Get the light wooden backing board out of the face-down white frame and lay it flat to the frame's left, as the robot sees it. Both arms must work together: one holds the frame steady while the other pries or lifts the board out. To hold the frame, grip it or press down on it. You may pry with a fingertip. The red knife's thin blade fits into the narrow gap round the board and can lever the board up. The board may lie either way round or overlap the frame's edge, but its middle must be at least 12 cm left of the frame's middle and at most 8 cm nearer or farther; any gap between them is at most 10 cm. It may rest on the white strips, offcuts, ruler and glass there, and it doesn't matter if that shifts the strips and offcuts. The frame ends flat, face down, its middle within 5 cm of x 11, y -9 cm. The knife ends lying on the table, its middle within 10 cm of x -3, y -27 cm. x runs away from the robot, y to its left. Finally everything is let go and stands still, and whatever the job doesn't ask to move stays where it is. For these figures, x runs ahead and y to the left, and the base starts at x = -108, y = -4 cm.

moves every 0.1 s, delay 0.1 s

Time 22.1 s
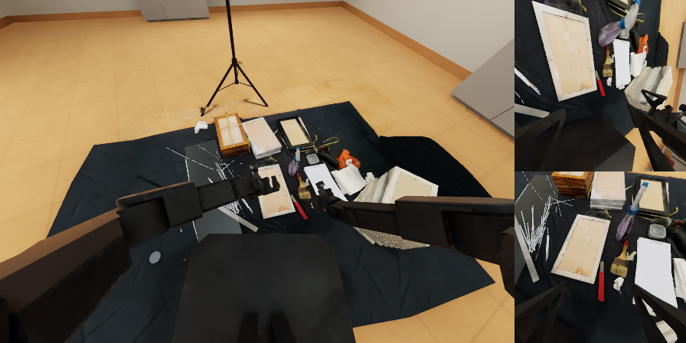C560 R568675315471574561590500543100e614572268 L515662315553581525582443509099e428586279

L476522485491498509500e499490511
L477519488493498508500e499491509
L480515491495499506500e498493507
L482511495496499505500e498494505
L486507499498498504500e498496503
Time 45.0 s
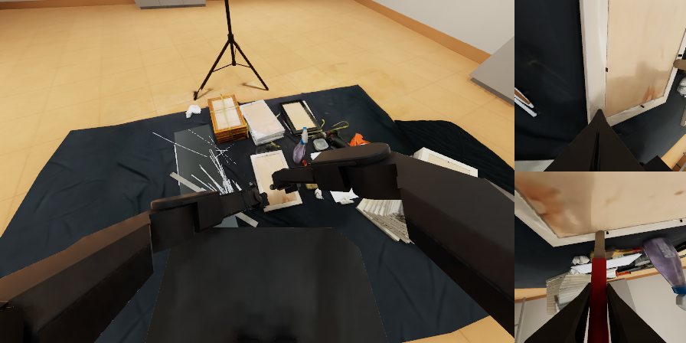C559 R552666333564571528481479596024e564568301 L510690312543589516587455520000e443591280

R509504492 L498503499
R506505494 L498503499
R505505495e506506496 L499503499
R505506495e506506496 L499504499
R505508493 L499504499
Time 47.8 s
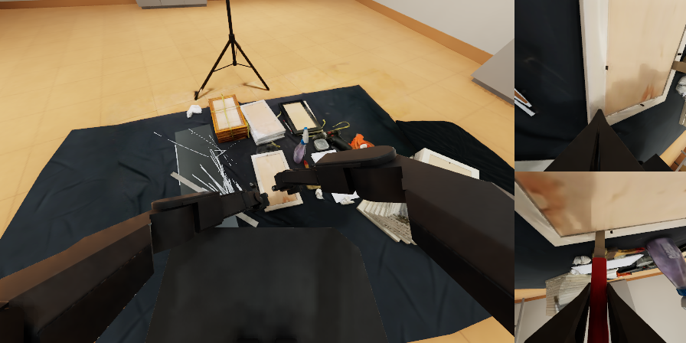C559 R554667331564571528481480596024e567569300 L511690311544588515586454520000e443591280

L494505498
R499500499 L494504499
R499500500 L494504499
L495503499
L495503499
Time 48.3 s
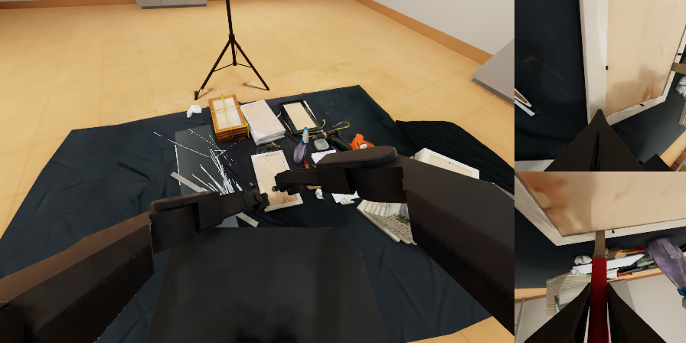C559 R555667331564571528481480596024e568568300 L511690311544589515586454520000e443591280

R502501501498499507490 L496502499
R505502500496499515490 L496502498
R505504499496500517490 L497503498
R499504497497500515490 L497503498
R497506496497499513490 L497504498
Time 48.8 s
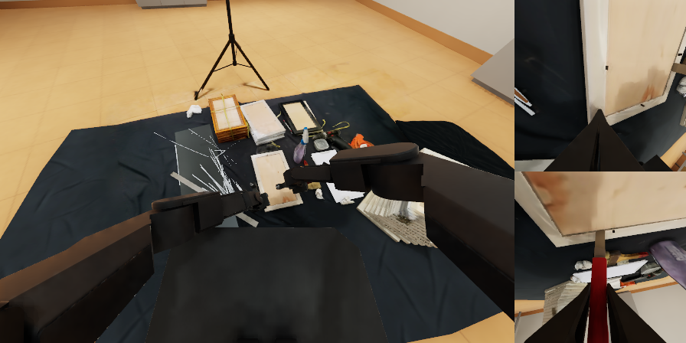C559 R559667331552582525484481597024e577565300 L511690311543589516587454520000e443591280

R494507494496498514490 L497505498
R494507492496498511490 L496505499
R491508491497498510490 L493506499
R490508490497498508490 L493505499
R489509490496498508490 L493504499
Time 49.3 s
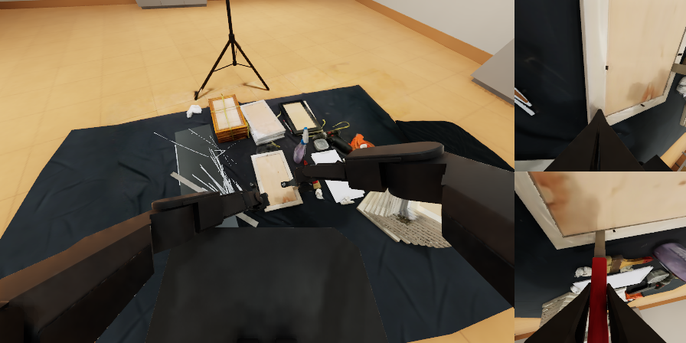C559 R562669331537590522489480597024e585563298 L511690311543589516587454520000e443591280

R489509489496497508490 L494502499
R489510489496497508490 L496501499
R489510488496497508490 L497500499
R490510488496497508490 L497500499
R490510489496497508490 L496501499
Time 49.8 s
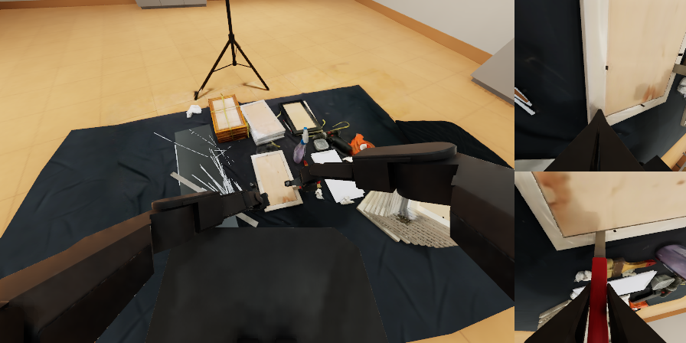C559 R564671331526594520490481598024e589562297 L511690311543589516587455520000e443591280

R491508493497498507490 L497502499
R495506498498499507490 L497503499
R501503504499500507490 L497504499
R503497510497499510490 L498504499
R505491517495499512490 L497506499
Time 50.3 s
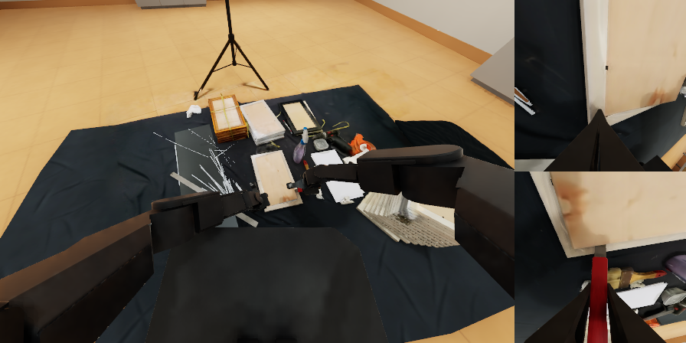C559 R564674327512598514491487599024e592561296 L511690311543589516587455520000e443591280

R503477521497500514490 L497506499
R500466526500501514490 L496506499
R494462521500501516490 L494506499
R490466514499502517490 L495506499
R481471509499501517490 L496507499
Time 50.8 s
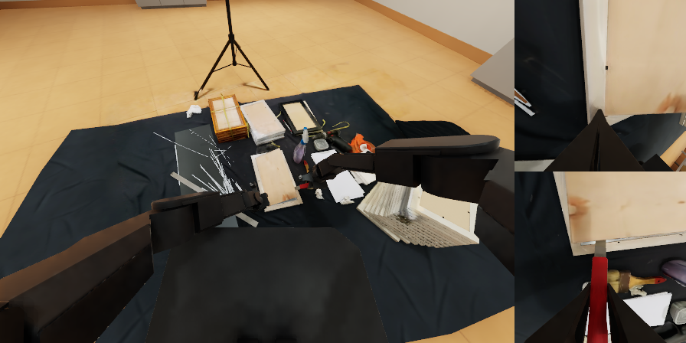C559 R565666329486599505492494599024e599555296 L511690311544589516586454520000e443591280

R475473508499500517490 L495507499
R475478509500500514490 L494506498
R481484511501500509490 L495504499
R486488510501501506490 L495503498
R488489511502501506490 L496502498
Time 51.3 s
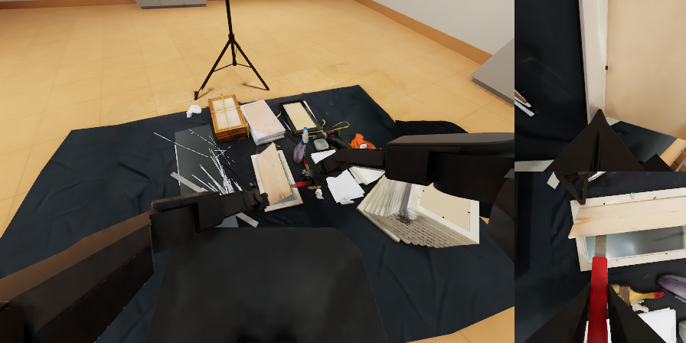C559 R557659327465594500493498600024e603552295 L511690311544589516586454520000e443592280

R487490511502500506490 L497501498
R488491509501500505490 L497502498
R488491509501500505490 L498503499
R490492511502501503490 L498504499
R493493512 L497505499
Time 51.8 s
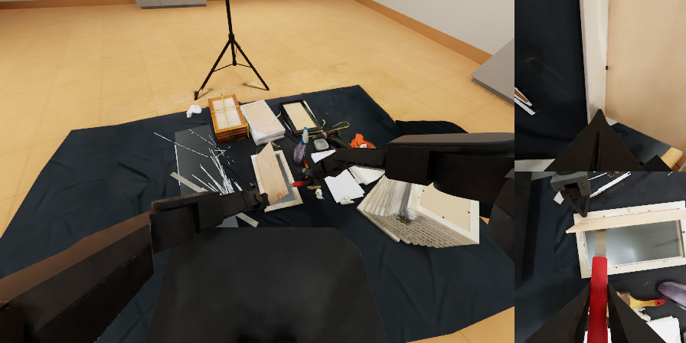C559 R554657327459591499493498600024e603552295 L511690311543589516587454520000e443592280

R493493511 L496506499
R493493510 L496505499
R493493510 L495504499
R494495507 L495504499
R497496507 L497504498
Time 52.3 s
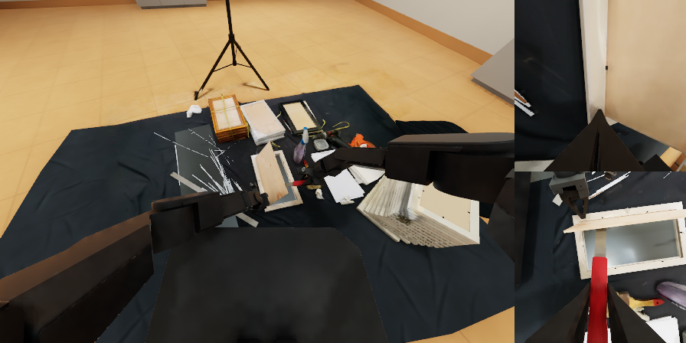C559 R553657328459591500494498600024e603552295 L511690311544588516586454520000e443592280

R498497505 L497505498
R499499503 L497505498
L497506498
L495506498
L494506499
L489492499
L484478499
